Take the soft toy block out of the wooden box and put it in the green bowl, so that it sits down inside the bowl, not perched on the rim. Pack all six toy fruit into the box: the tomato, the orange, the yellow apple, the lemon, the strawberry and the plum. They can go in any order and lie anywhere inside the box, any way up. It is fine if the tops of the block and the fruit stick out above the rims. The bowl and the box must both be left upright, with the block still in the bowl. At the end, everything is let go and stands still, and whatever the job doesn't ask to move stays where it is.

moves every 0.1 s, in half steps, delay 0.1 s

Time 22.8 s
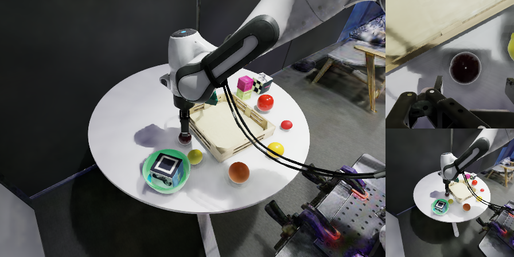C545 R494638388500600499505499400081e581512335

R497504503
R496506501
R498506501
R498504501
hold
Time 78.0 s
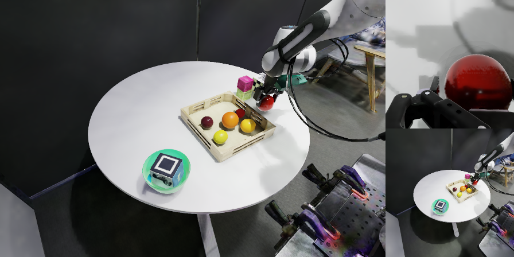C545 R588652444500600500408500460088e612514354

R496504501
R496502501
hold
hold
hold
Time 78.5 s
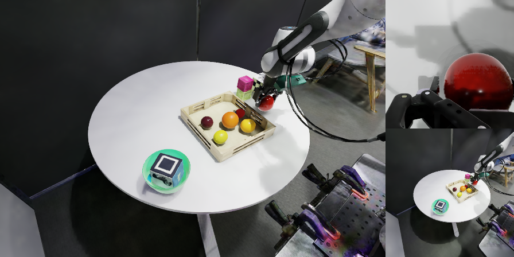C545 R587653444500600500408500460088e612515354

hold
hold
R501500497500500500460
R501498497500500500460
R501498497500500500460
R501498497500500500460
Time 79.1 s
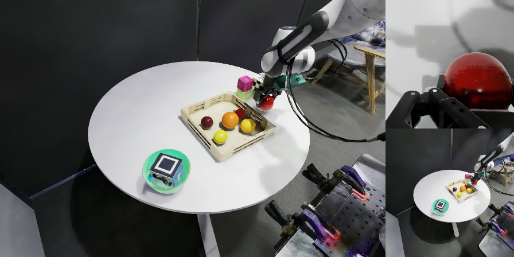C545 R587652444500600500408500460075e612515354

R499484496498500501460
R499468496498500501460
R476428492498500501460
R453390487
R408376473
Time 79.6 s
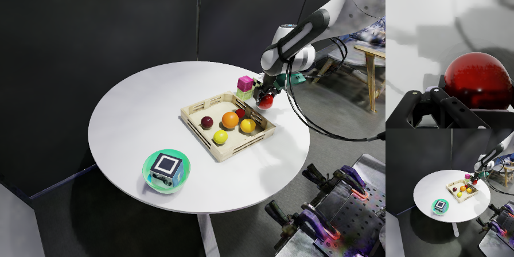C545 R585649446499600501408500460073e611513353

R371376459
R340412448
R326450447494500496490
R330502450496500495490
R339540459496500495490
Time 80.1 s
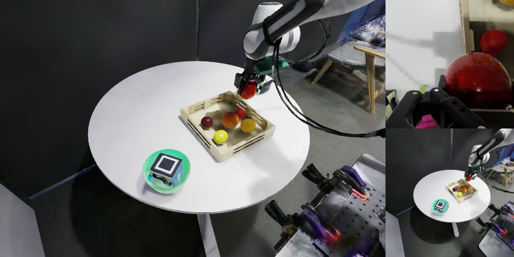C545 R557632440498600502408499460073e603507346

R376574474
R407596488495500498490
R450592503
R477578512
R491554518
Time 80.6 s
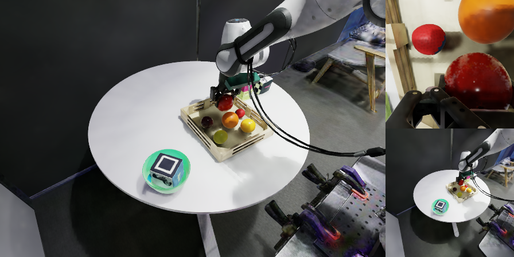C545 R536645432500600500409500459073e592517347

R495534517
R495516517
R496504514
R498500511
R501500508
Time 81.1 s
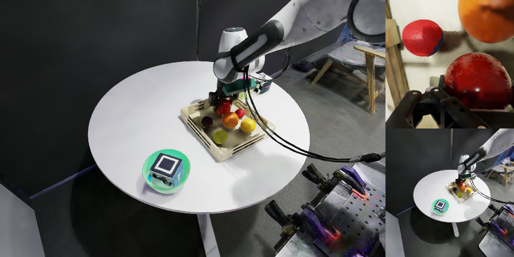C545 R535651433500600499409500459073e591523349

R500502506
R500502506
R502500506500500500515
R502500506500500500515
R503498503499500498515
R503498501499500498509
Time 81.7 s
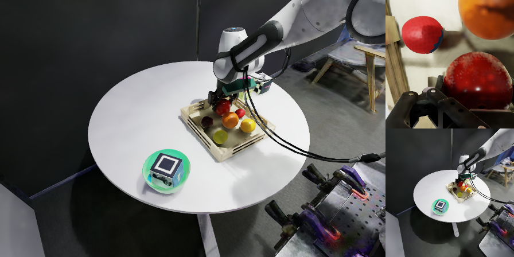C545 R535651434500600500409500460083e591523349

hold
R503500497
R503500497
R503500497
R501500496
R501498497
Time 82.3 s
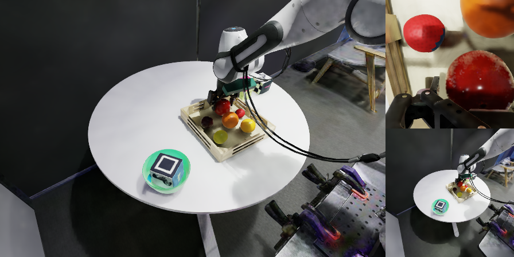C545 R535651435500600500409500460088e591524349

hold
hold
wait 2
R499486498
R499470498
R499426498
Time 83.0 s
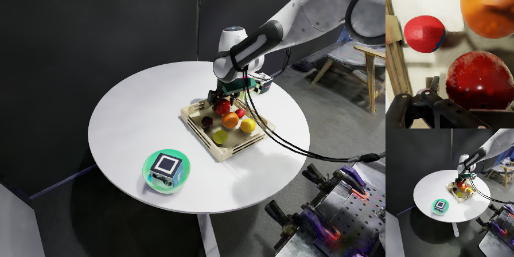C545 R535650435500600500409500460088e591523349

R501386496
R502356493
R505344490
R507370483
R510404480
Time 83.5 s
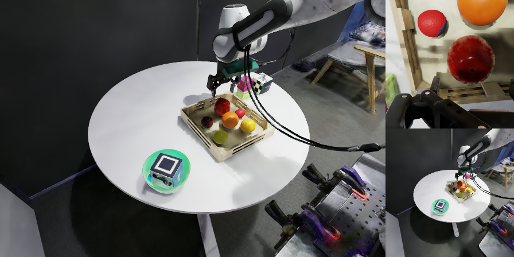C545 R534631437500600500409501460088e593515346

R511448477
R510480475
R509498478
R507502478
R506498481
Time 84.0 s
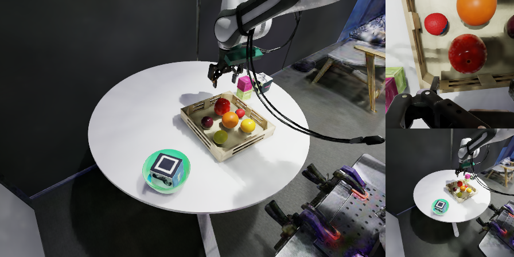C545 R534622437501600500408501460088e594510343

R505496483
R504494486
R501492491
R498494494
R496498499
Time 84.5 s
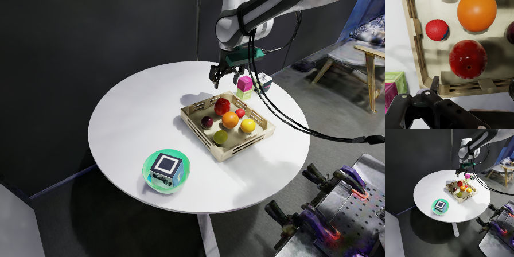C545 R536622434502600499409501460088e595508343

R494502502
R495504504
R495504504
R497502503
R497502503
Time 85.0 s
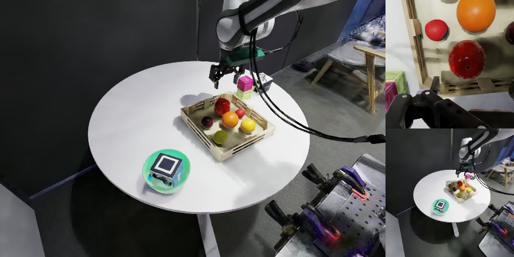C545 R535621434501600500409501459088e595507342

R497502503
R496502501
hold
hold
hold
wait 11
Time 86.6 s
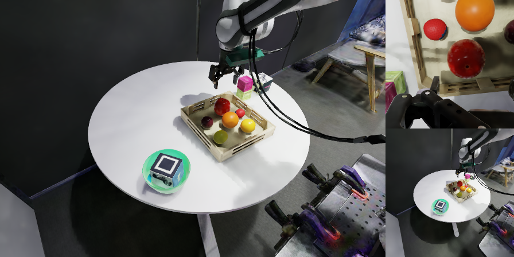C545 R535622434501600500408500460088e595508342

done
